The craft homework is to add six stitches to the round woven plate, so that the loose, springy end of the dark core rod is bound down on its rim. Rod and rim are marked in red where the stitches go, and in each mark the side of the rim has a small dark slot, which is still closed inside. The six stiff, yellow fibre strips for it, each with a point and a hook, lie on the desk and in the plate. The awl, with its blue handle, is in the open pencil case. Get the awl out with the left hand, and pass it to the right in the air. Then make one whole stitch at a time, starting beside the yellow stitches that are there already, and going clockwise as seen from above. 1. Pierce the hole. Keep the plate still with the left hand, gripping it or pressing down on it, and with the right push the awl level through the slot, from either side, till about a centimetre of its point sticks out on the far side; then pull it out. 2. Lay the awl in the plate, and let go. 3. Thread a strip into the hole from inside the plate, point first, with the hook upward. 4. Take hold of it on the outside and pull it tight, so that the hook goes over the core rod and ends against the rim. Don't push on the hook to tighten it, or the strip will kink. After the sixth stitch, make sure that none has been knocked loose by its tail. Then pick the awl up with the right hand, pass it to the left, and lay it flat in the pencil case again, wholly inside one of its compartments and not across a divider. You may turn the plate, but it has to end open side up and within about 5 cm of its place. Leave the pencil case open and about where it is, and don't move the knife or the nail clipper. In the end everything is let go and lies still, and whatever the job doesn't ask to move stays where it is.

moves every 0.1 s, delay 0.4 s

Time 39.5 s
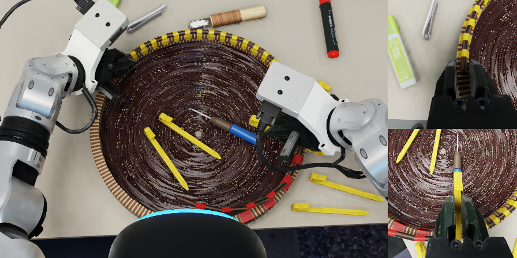C569 R519698327442577525542502591007e568666278 L472708359551567554574499432014e443667291

R488498502
R489497502501498500494
R488497502502497500494
R489497502
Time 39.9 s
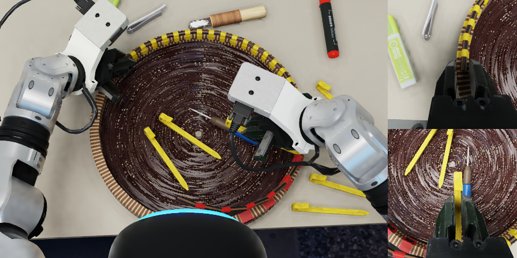C569 R512698326441578522538502592007e563667282 L472708359551567554574499432014e443667291

R489497502
R489497502
R492497502
R494497502
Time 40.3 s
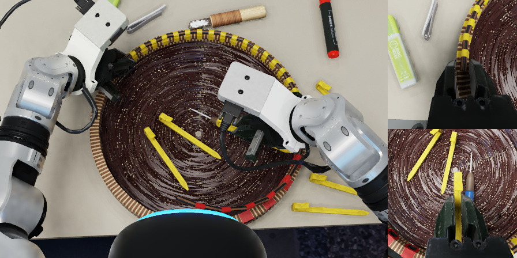C569 R509699327441578521537502593007e561668284 L472708359551567554574499432014e443667291

R496497502
R496497501
R496496501
R496496501
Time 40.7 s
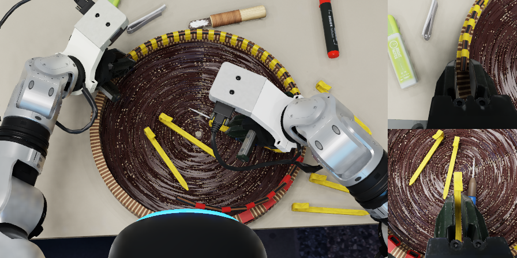C569 R507699327441578521537502593007e560668285 L472708359551567554574499432014e443667291

R497497501
R498498500
R498498500
R498498500
hold
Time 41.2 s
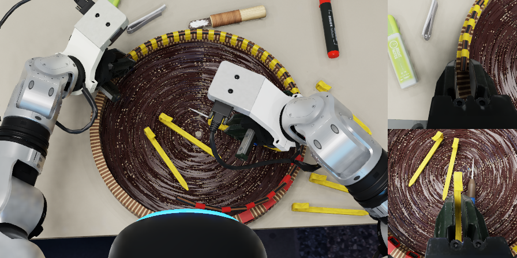C569 R506698327441578522537502593007e559668285 L472708359551567554574499432014e443667291

hold
hold
R501506500
R501511501
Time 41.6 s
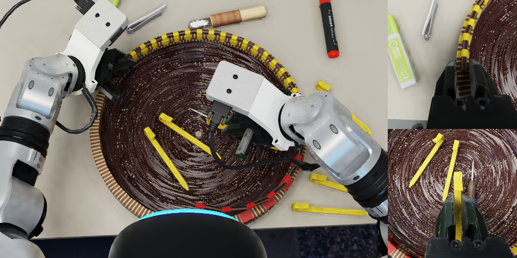C569 R506698327441578522536501593007e559668285 L472708359551567554574499432014e443667291

R502521502501500501494
R504528503
R506524501
R508517500
R510510498
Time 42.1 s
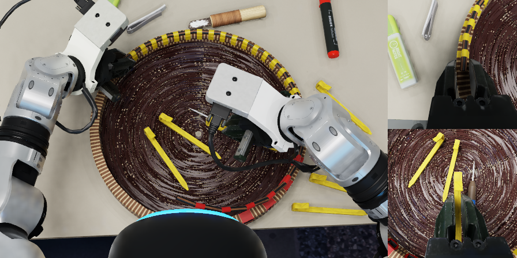C569 R506700327440577522535501594007e559669285 L472708359551567554574499432014e443667291

R513506497
R514502495
R514500495
R514499493
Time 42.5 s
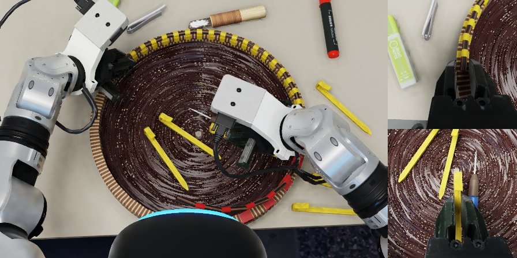C569 R508707327440577523536500593007e561672281 L472708359551567554574499432014e443667291

R517500493
R515501496
R513500496
R511500495
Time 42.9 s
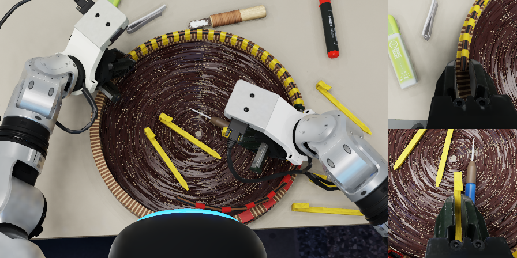C569 R512708326440577523535499594007e563672279 L472708359551567554574499432014e443667291

R512500495
R509500496
R507499497
R507500497
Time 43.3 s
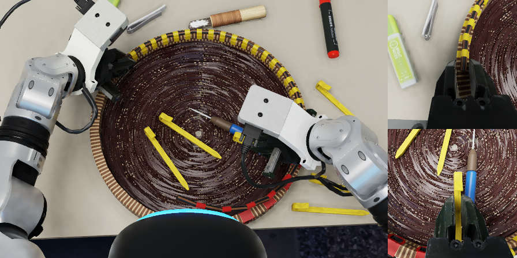C569 R516708324441577523536500593007e566671276 L471708359551567554574499432014e443667291

R508500496
R510500496
R507500497
R504500499
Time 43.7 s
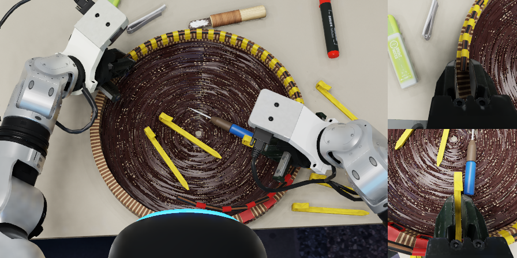C569 R519708323440577524536499593007e568670274 L471708359551567554574499432014e443667291

R502500499
R502500499
R502500499
R502500499
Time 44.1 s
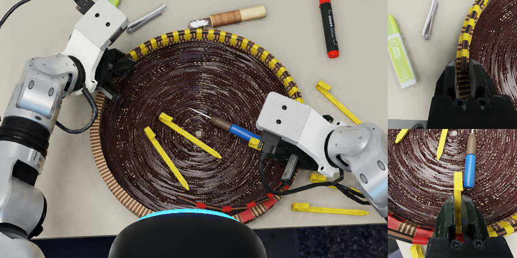C569 R521708323440577523536499593007e569669272 L471708359551567554574499432014e443667291

R502500499
hold
hold
hold
hold
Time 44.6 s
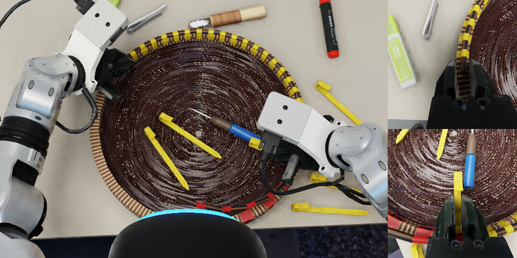C569 R521708322440577523536499593007e570669272 L471708359551567554574499432014e443667291

R500500500501500500520
R500500500501500500520
R499500500500500501516
hold
hold
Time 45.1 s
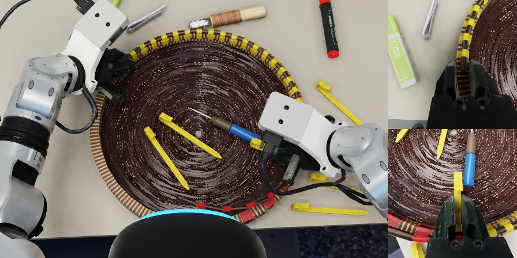C569 R522708322440577523536500593008e570669272 L471708359551567554574499432014e443667291

hold
hold
R502491499
R505482498501500502500
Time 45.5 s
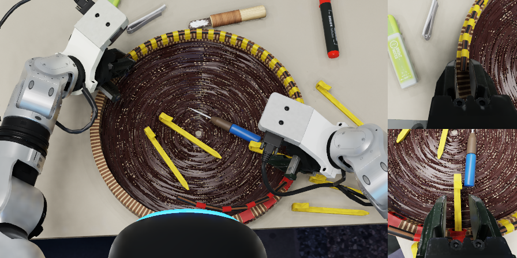C569 R522708322440576524536500593025e570669271 L471708359551567554574499432014e443667291

R517468493502499506500
R526459488504499510500
R531470488505499512500
R524482491506498512500
R521493495506498510500
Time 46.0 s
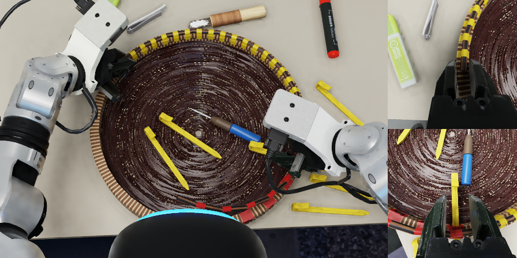C569 R524704322439575524537500593025e571668270 L471708359551567554574499432014e443667291

R520496496505499507500
R515497497504499505500
R511500498503500504500
R509503498502500503500
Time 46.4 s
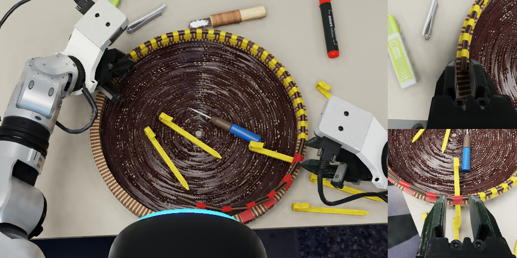C569 R533697317430567526537502593025e576664260 L471708359551567554574499432014e443667291

R509506497
R508506497501500501500
R508506497500500502500
R508506497
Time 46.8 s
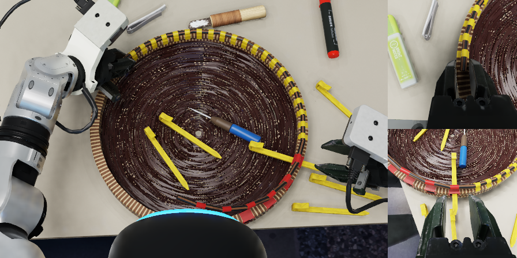C569 R538697316426560529536500593025e577664256 L471708359551567554574499432014e443667291

R508506497500500502500
R505505497
R503503498
R501501498
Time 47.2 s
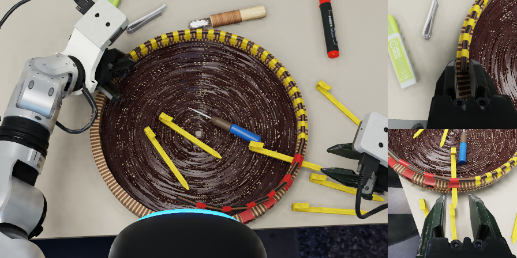C569 R540698316424558529536500593025e576666255 L471708359551567554574499432014e443667291

R501502498
R501502498
R501501498
R501501498
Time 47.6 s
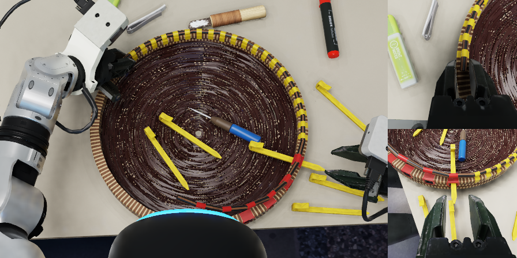C569 R542699315423557530536500593025e576667254 L471708359551567554574499432014e443667291

hold
hold
hold
R497506501
R495512501
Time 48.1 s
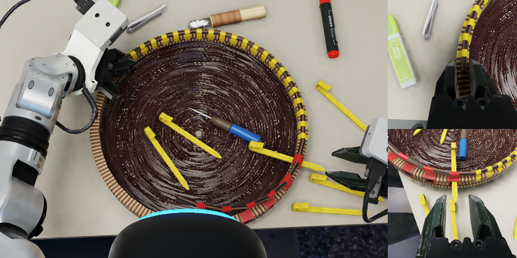C569 R542700315423557529536501593025e576667254 L471708359551567554574499432014e443667291

R490519503500499500500
R487523504
R486520505
R488516503
R493509502500500499475
R496504501500500499475
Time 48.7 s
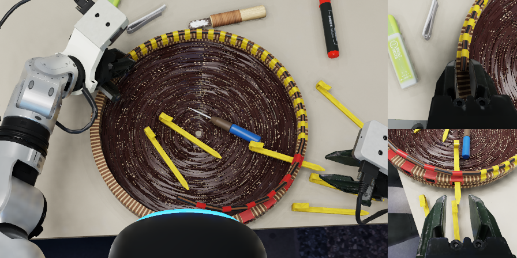C569 R540703315422557528535501594025e575669255 L471708359551567554574499432014e443667291

R499502501500500500486
R498501500499500500494
R498501500499500500494
R498501500499500500494
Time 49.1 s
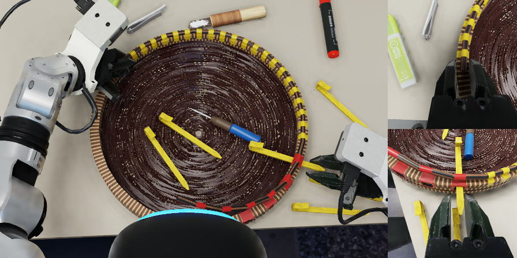C569 R536708316423557528535500594011e573672256 L471708359551567554574499432014e443667291

R501502499501500503494
R505502497502500506494
R512503495504500511494
R518503493505501514494
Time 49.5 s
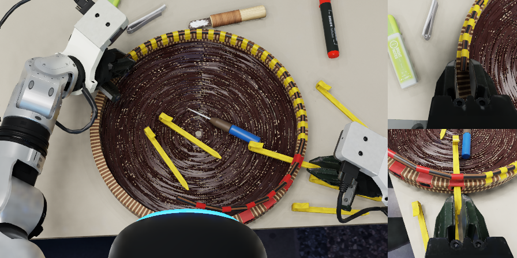C569 R536708316423557529535500594007e573672256 L471708359551567554574499432014e443667291

R523503491504501512494
R524502491502501507494
R518501493501501503494
R514501494
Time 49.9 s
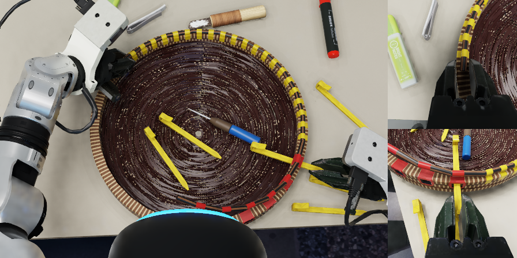C569 R538708316418549530535500594007e572674255 L471708359551567554574499432014e443667291

R513500495
R512500495
R508500497
R507499497e505493502
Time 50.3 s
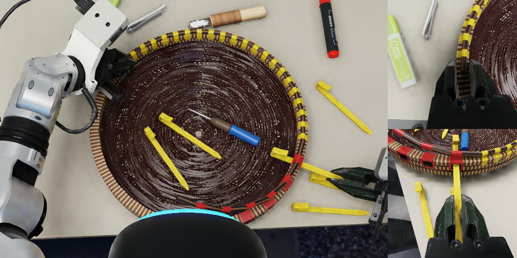C569 R544709313415542532535500594007e571676255 L471708359551567554574499432014e443667291

R508499497e505492503
R508500497
R505501498
R507500498
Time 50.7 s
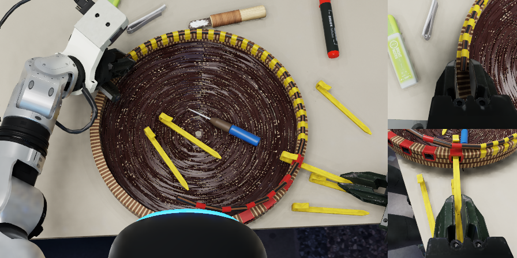C569 R548709312415541532535500594007e571675255 L471708359551567554574499432014e443667291

R507500498
R506500498
R504499499
R502499500
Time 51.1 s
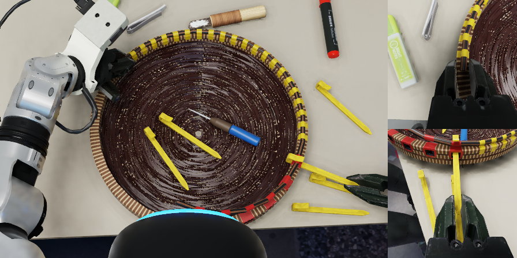C569 R549709311415541532535500594007e572674255 L471708359551567554574499432014e443667291

R502499500
hold
hold
hold
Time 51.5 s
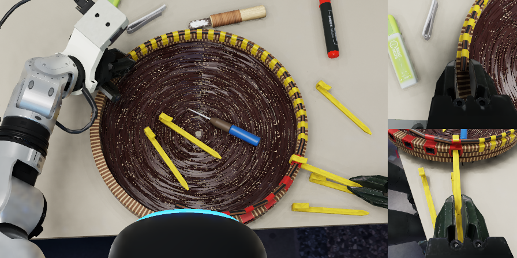C569 R551709310415541532535500594007e572674256 L471708359551567554574499432014e443667291

hold
R501500500500500500520
R501500500500500500520
R501501500500500500515
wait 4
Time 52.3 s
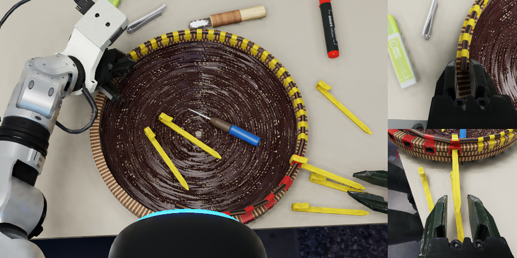C569 R551709310415541532536501593024e572673256 L471708359551567554574499432014e443667291

R496492502500499499500
R493485503499498498500
R482478508498496497500
R474476514498495496500
R470477515498494495500
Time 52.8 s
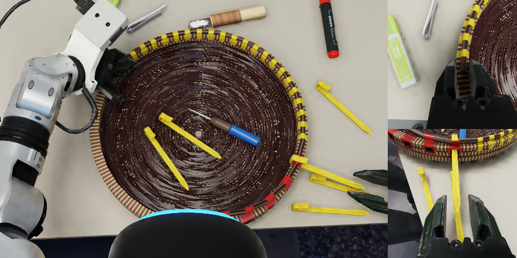C569 R551709310415541532535500594025e572673256 L471708359551567554574499432014e443667291

R468481517497494494500 L499500499
R467485517497495493500 L498500498500498500490
R466488518496495492500 L498500497
R478495510497497494500 L499500498
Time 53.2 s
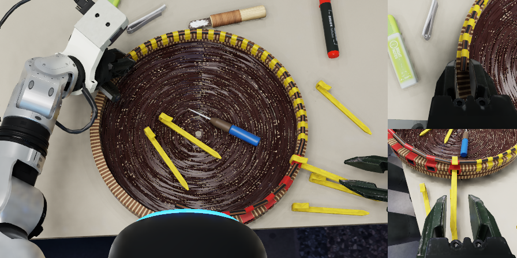C569 R546702314415545527530500595025e575669256 L471708359551567554574499432014e443667291

R477503511497500494500 L498501497500497500490
R473508514497502493500 L496501495500495500490
R465507520497502491500 L495500494500494500490
R478508513497502493500 L497500495499496500490
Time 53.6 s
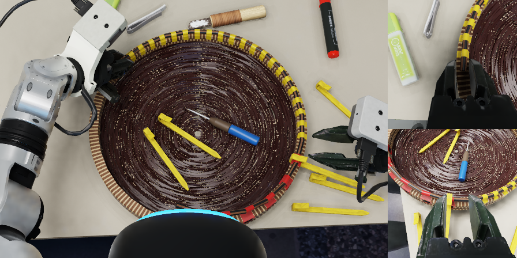C569 R534695320417552520523499597025e575666263 L471708359550567555575500433014e442668290

R481513511497503494500 L499500497499497500490
R481514512498504494500 L499500497
R478512514499505494500 L498500497
R483512512499505494500 L498500498499498499490
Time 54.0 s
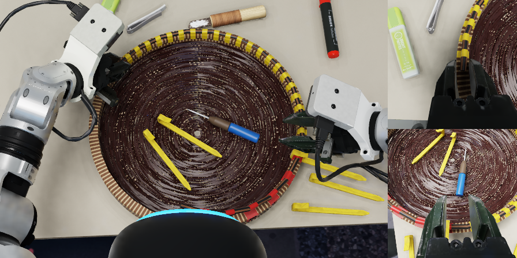C569 R524696326421558519524500597025e572666271 L469708358547566558578501437015e440669288

R486510510499504495500 L499501498
R491505507500502496500 L499501498
R494505507500502497500
R494504507501502497500
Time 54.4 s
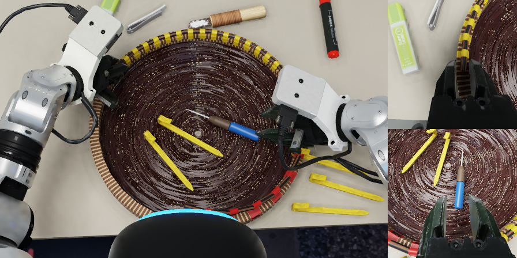C569 R517700329425563521528502596025e568668276 L469708357545567559579500439014e439669287

R492503507501502498500
R493502507501502497500
R493502507
R493502507
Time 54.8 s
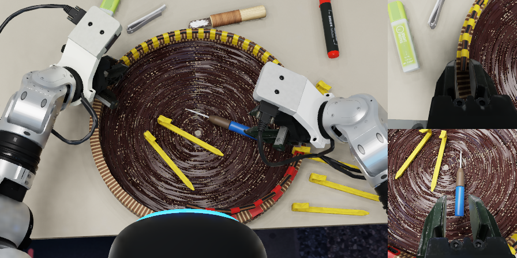C569 R514703331428566521531503595025e565669279 L469708357545567559580500440014e439670287

R495502506501501498500
R497500505
R498499503
R498498503
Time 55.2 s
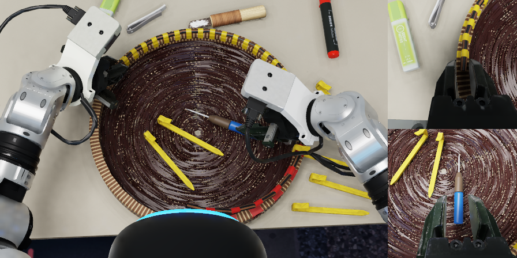C569 R511704333430567522532502595025e563670281 L469708357545567560580500440014e439670287

R498497503
R498497502
R499498502
R499498501
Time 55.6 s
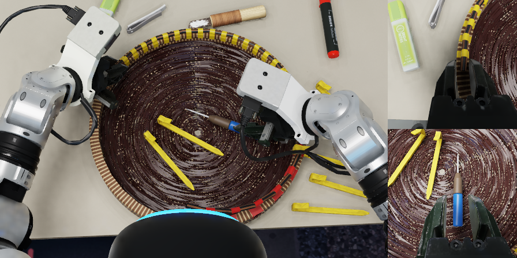C569 R511705333431568523533503594025e562670281 L469708357545567560580500440014e439670287

R499498501
hold
hold
hold
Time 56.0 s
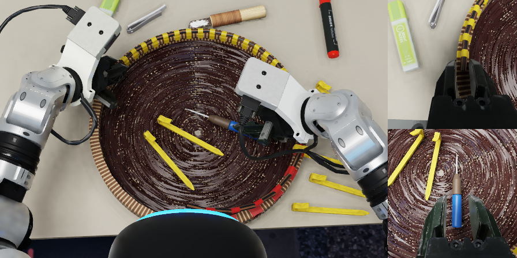C569 R511705334431569523533502594025e562670282 L469708357545567560580500440014e439670287

hold
R498506501
R496511502500501500500
R494521503
R493528503499502500500
R492526503
R492521503
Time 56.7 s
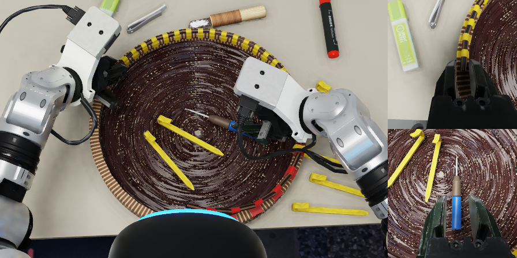C569 R510705334431568524533501594025e561671282 L469708357545567560580500440014e439670287

R495515503
R496511502
R498506502500500499475
R499504500500500499475
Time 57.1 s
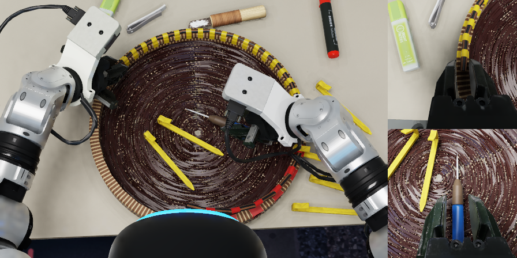C569 R506712335430568524534501594025e557674282 L469708357545567560580500440014e439670287

R500502500500500499487
R500502499500500500487
R500502499500500500488
R500502499
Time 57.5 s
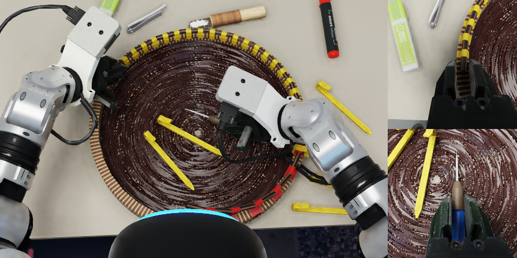C569 R505715336431568525535501594014e555675283 L469708357545567560580500440014e439670287

R503493496
R506485493
R514467487499501500490
R519454482499502501490
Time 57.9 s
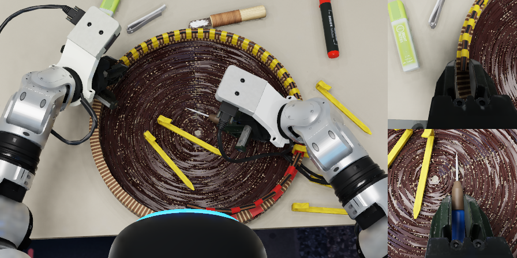C569 R505715337431568525535501594013e555675283 L469708357545567560580500440014e439670287

R526451476499503502490
R526453473500503503490
R528467472501502505490
R528478473502502506490
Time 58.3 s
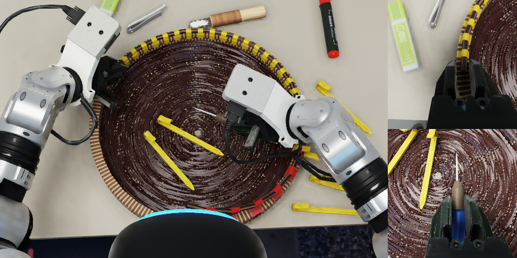C569 R509709334433569526536500593013e560673281 L469708357545567560580500440014e439670287

R527487475503502507490
R527487478505502507490
R529489478506502507490
R530490478506502507490
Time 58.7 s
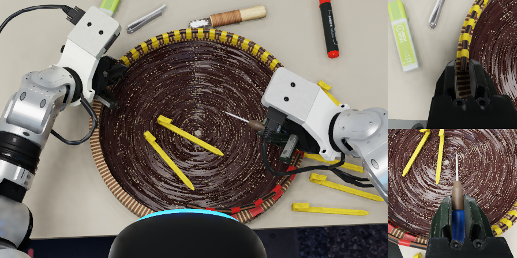C569 R520697325433568529540501591013e570667272 L469708357545567560580500440014e439670287

R529496480505502503490
R528502483504502500490
R527507485502502497490
R522506489501502497490
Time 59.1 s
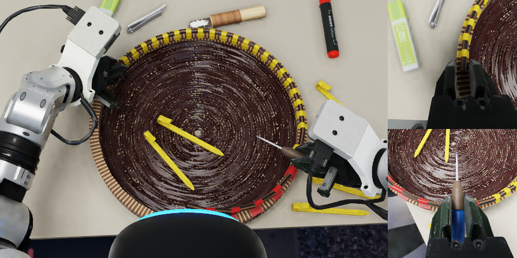C569 R531696315430563532544503590013e576665257 L469708357545567560580500440014e439670287

R517508491500501496490
R514510492499501496490
R513512492498501496490
R511510493498502497490
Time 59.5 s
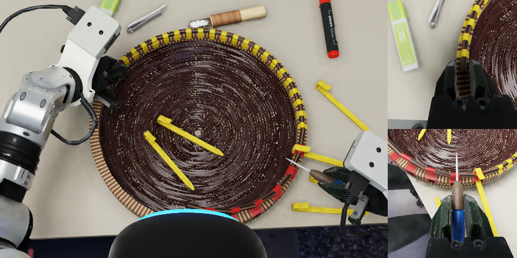C569 R539698309430562535546502589013e577663246 L469708357545567560580500440014e439670287

R510509494498502498490
R509508494498502498490
R508508494498501498490
R507507494
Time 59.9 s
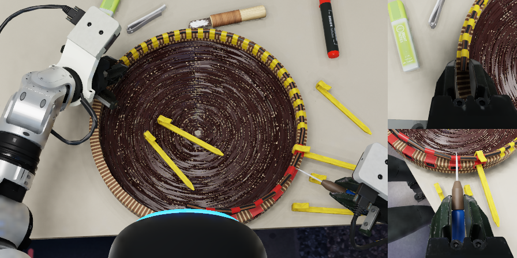C569 R543701306433565536547500588013e577662243 L469708357545567560580500440014e439670287

R506507495498501498490
R504509496
R503507496
R502505496
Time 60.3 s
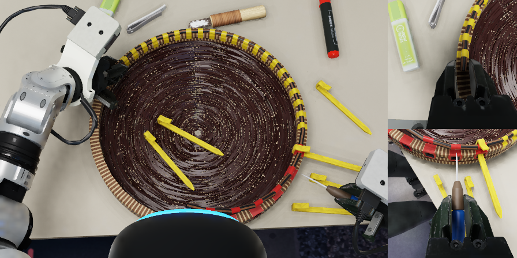C569 R545703305434567536547500588013e577662242 L469708357545567560580500440014e439670287

R503503497
R503503497
R503503497
R503503497
